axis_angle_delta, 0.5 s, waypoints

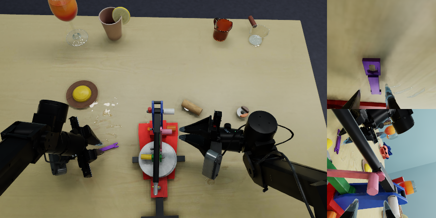R 387 -63 110, 17 98 -7, 39 -1 92, 24. L 376 163 23, 15 -47 -87, 94 34 -2, 26. Camera 158 -11 746, 42 0 -91, -1 -100 0

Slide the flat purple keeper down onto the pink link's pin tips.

right position: 0.0 0.0 0.0; gripper: 2.5
left position: 0.2 -0.6 -1.0; rotation: -0.50 -0.77 -0.39 0.2; gripper: 2.7
